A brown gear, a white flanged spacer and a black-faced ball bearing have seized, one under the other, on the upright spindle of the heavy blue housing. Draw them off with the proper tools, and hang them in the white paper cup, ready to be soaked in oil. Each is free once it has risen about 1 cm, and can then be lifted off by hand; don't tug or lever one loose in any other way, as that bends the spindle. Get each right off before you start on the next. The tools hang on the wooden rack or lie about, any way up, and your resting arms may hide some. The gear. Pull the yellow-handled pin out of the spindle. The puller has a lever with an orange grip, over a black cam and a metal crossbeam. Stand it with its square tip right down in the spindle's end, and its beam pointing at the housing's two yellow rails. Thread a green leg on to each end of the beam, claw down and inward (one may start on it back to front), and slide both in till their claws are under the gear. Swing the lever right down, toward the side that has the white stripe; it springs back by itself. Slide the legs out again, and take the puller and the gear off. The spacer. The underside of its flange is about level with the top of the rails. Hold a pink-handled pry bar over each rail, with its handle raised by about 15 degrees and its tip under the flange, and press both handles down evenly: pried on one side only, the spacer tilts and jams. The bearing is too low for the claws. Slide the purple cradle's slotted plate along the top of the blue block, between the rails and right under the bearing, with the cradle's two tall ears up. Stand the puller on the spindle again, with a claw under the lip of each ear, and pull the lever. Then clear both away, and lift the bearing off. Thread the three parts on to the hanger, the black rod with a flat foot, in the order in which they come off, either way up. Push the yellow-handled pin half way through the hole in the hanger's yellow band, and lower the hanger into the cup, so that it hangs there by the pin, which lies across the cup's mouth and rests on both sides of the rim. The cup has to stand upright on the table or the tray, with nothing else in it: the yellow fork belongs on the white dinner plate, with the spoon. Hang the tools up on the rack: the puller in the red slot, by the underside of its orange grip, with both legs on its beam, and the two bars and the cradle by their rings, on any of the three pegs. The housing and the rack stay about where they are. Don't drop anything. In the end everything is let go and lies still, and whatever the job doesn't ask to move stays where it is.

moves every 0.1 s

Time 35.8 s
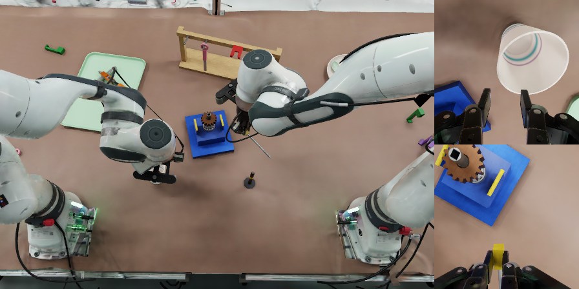C564 R530735377501600497577501564013e614604326 L458741357490596526401487507035e379601313

R532510540495554504490 L447470574503476498500
R535511544494553504490 L444480574503476498521
R535512544494553504490 L444486574503476498521
R535513544493553504490 L445491573504476499520
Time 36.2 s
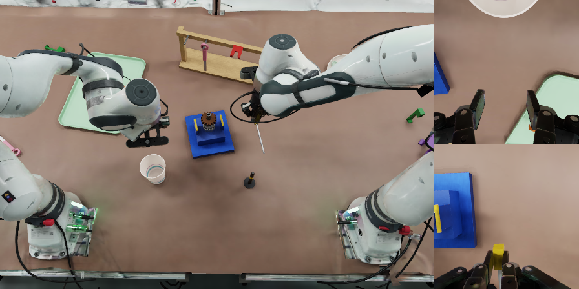C564 R540738390492599492599509514013e616604328 L443736381485595525402489481052e374600313

R533513543493553504490 L449493574504476498507
R533515543493553503490 L455496575505475497500
R532517544493553503490 L459501577505475497500
R533523546492553502490 L462514576504475497500
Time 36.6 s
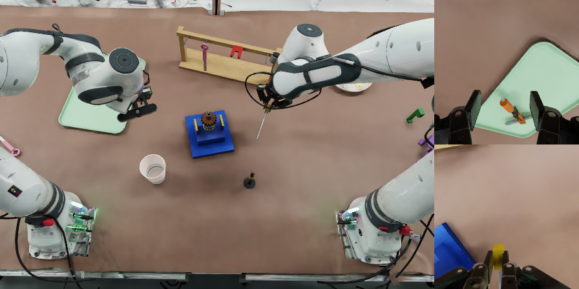C564 R551739403483598493591513460013e619604331 L427734404480594527410494456056e375601318

R535530547491553501490 L464525576503474497500
R537538549490552499490 L468538572502475498500
R538545550490551497490 L471547569502476498500
R534546547490545496490 L477548561502479498500
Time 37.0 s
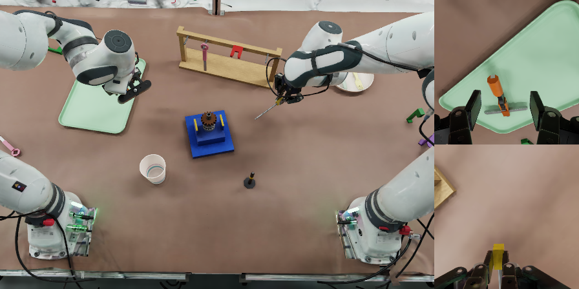C564 R565746415479598495558509419013e619606338 L415742425476594525424498435056e380604335

R528544545491540496490 L481545554502481498500
R517543537493530497490 L488538540501487499500
R510542530494522497490 L492531529501492499500
R502542520496513498490 L498518517501496499500
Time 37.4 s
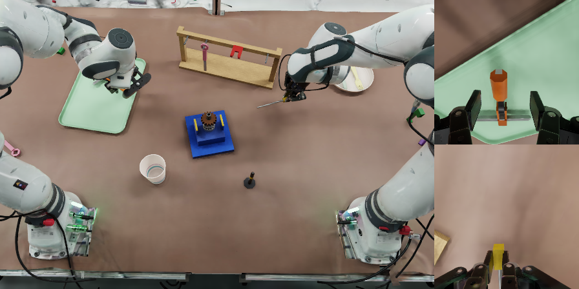C564 R573756424480598496531503405013e616610347 L410755436474594521434499425056e385610350

R497541514497507498490 L501507510
R495533510498504499490 L502499506
R494524509498502499490 L502494505
R493516508 L501494504
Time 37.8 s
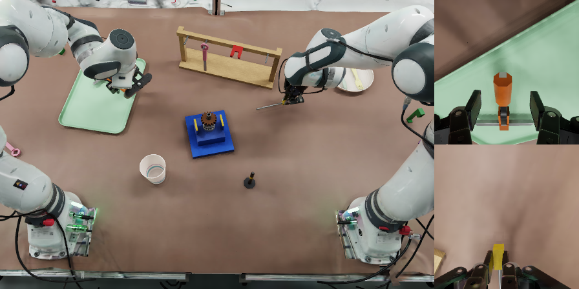C564 R573762425480598496528502404013e614614351 L410757437474594521435499424056e386611353

R493511507 L501495503
R494510507 L501495502
R494510505 L501495502
R495511505 L501495502
R495511505 L501495502
R495511505 L501495502
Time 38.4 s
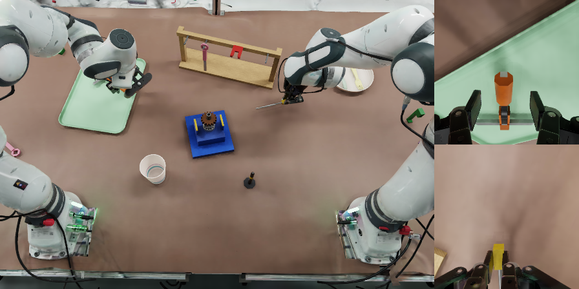C564 R573762425480598496528502404013e614614352 L410757438474594521435499424056e386611353

R495511505 L500495502
R495511505 L500496501
R495511504 L500497500
R497509503 L499497499
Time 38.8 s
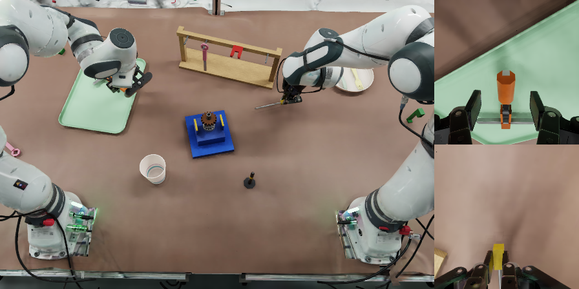C564 R572764426480598496527501404013e613615353 L410756438475594522435500424056e386611353

R499506502 L499497499
R500502501 L499497499
L499497499
L499497499
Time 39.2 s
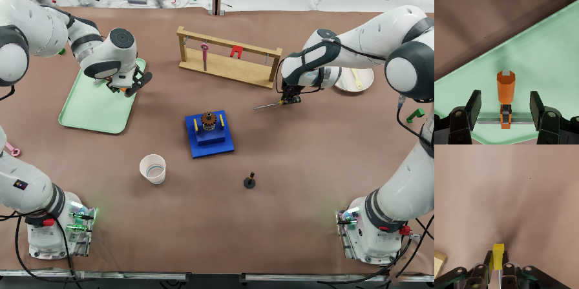C564 R572765427480598495527501404013e612616355 L410756438475594522435500424056e386611353

L499497499
L500497499
L500497499
L500497498
L500498498
L500498498
L500498498
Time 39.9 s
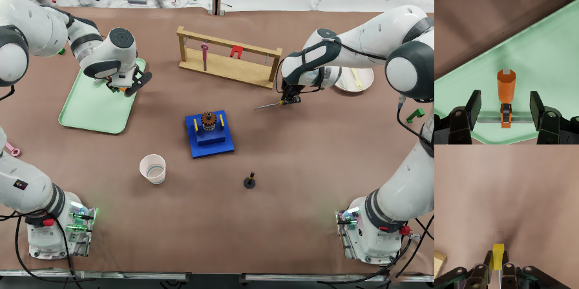C564 R572765427480598495527500404013e613616355 L410756438475594522435500424056e386611353

L500498498
L500498498
L500498498
L500499498
L500500497
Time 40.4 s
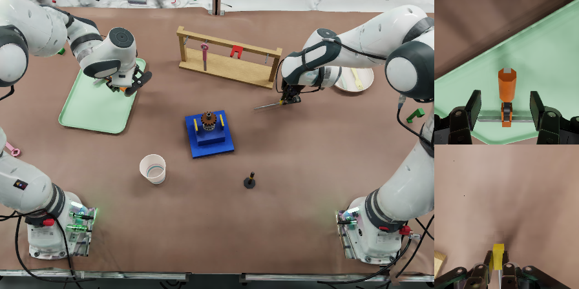C564 R572765427480598495527500404013e613616355 L410756439475594522435500424056e386611352

L500500497
L500500497
L500500497
L500500497
R501506500500501499490 L497509498
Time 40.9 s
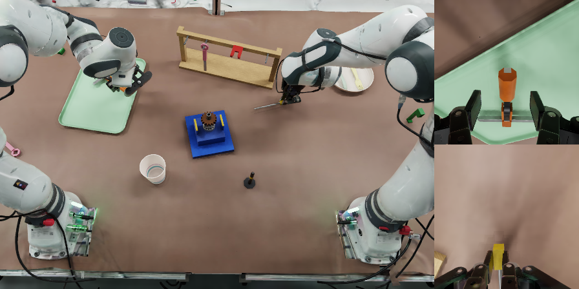C564 R572765427481598495527500404013e613616355 L410756439475594522435501424056e386611352

R501512500501501498490 L495517500
R501515500 L494523502
R501518501 L495528504
R500516502 L496531506
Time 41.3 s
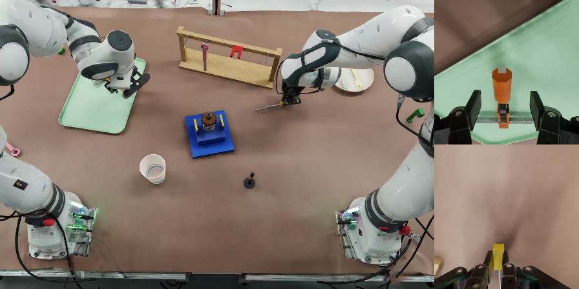C564 R572767426482598494526499404013e612617355 L408758438474594523435501424056e386612353

R499513503 L497532507
R498509503 L500526507
R498507504 L502520508
R498506503 L503514509
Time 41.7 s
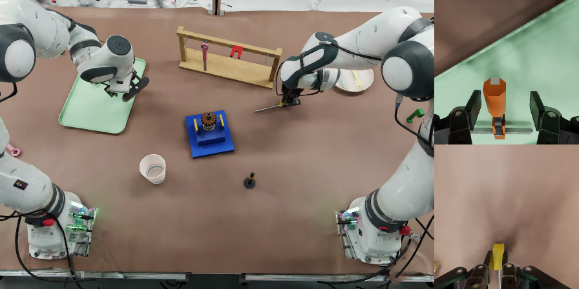C564 R572769426482598494526499404013e612618356 L407763438474594522435500424056e387614357

R498505503 L504511509
R498504503501500500529 L504510509
R498504503501500500529 L503510508
R498504502501500500529 L503510508
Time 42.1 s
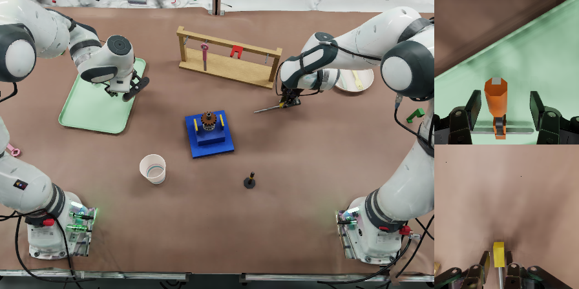C564 R572769426482598495526500403029e612618357 L407763438475594522435500424056e387614357

R498504502501500500520 L503510508
R498503502501500500507 L503510508
R498503501 L503510508
R498503501 L503510507
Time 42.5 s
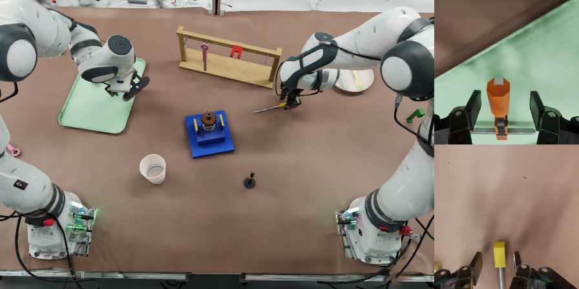C564 R572769426482598495526500403042e611618357 L407763439475594522435500424056e387614357

R499503501 L502509505
R499503501 L502506503
R499503501 L501503501
R499503501
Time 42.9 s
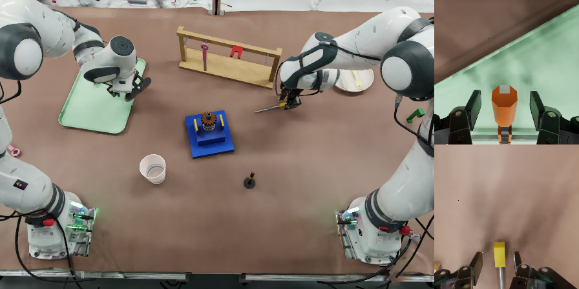C564 R572769427482598495526500403042e611618357 L408767440474594522435500424056e388616360

R499503501 L500497500
R499503501 L500496499501500501460
R498502500 L500496499501500501460
R498501500 L499497498501500500460
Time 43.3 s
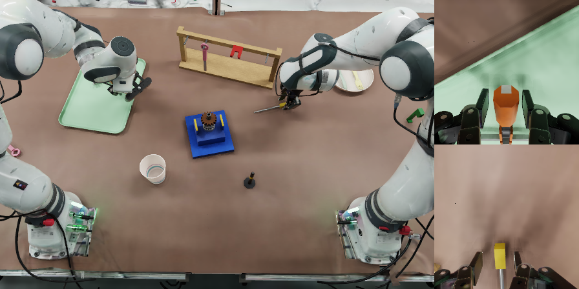C564 R572770427482598495526500404042e611618357 L408766441474594523435500424031e388617360

L499497498500500500461
L499497498500500500476
L499497498500500500478
L499497498500500500478
L499497498500500500478
L498497498
L498497498
L498497498
L498497498
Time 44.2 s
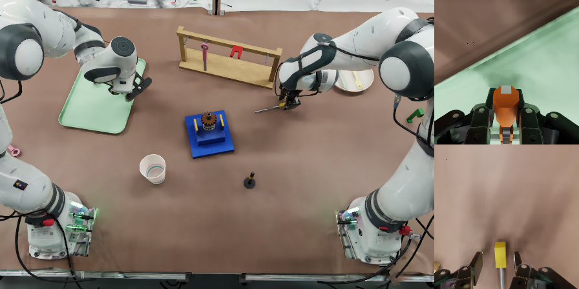C564 R572770427482598496526500404042e611618357 L408766441474594523435500424022e388617360

L498497498
L498497498
L498497498
L499497498
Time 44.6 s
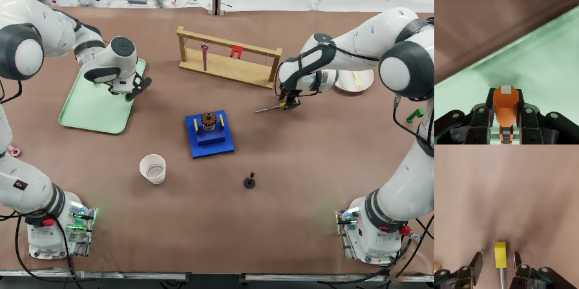C564 R572770427482598496526500403042e611618357 L408766441474594523435500424022e388617360

L499497498
L500497498
L501497497
L501497497
L501497497
L501497497
L501497497
L501497497
L500497498
L500497498
L500497498
L500497498
L500497498
L500497499
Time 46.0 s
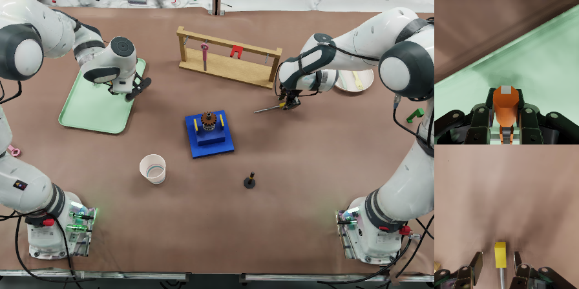C564 R572770427482598496526500403042e611618357 L408766440474594523435500424022e388616360

L500498499
hold
hold
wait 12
R502489501 L498488502494500493490
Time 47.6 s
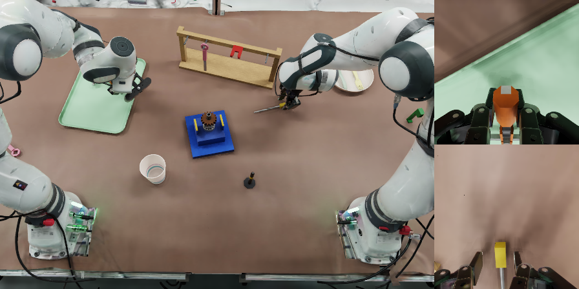C564 R572770427482598496526501403042e611618357 L408766440475594522435500424022e387616359

R504477501 L495476504488500487490
R511467497499499499500 L490463508484500480490
R517457490 L483454512482500477490
R533451474499496496500 L480452514481500477490
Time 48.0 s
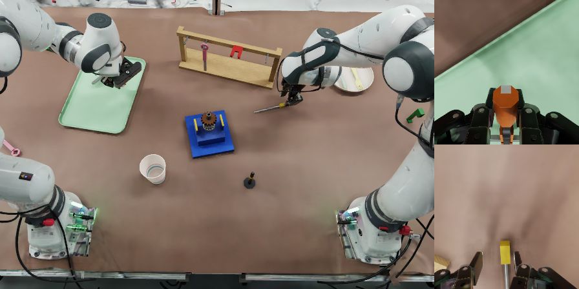C564 R573766429482598496526500403042e612617355 L407758441491599508434500425022e380613357

R548448459500495493500 L482453515481500477490
R563449444500494492500 L486456517481499477490
R569450435500494492500 L489459520481499476490
R574455433500494496505 L490462522482499477490
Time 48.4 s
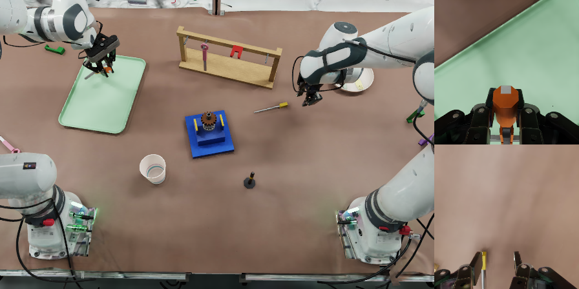C564 R587754421488599494533498406042e620608343 L399743443512599488434499425022e372611354

R577460434499493500505 L489464526482499477490
R582468439499491506505 L489468529483499477490
R587475444498489510500 L489471531483498477490
R588481448498489514500 L489472532484498478490
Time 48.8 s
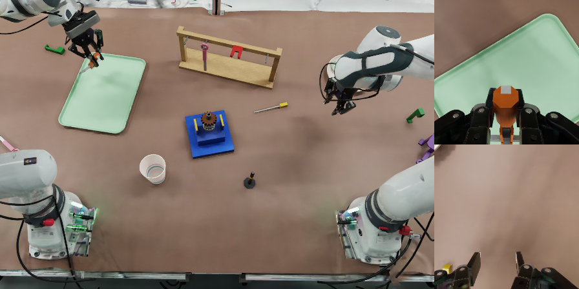C564 R613746405484598490542498409047e634601324 L393728447532590470434498425022e365614360

R584484450498489516500 L489471532485498480490
R579488452499489514500 L489469532486499481490
R575490454500490512500 L489466531487499481490
R573496456502489505500 L499466521487501483490
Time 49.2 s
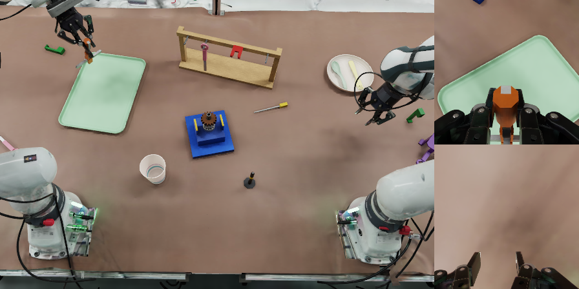C564 R639744393472595486551503414047e643600315 L389716452545579458433498425022e360621368

R575501457504489499500 L509467512488502484490
R574505458506489493500 L531471492490506488490
R573508458507489490500 L549474476491509491490
R573509461509489488500 L562475463492511493490
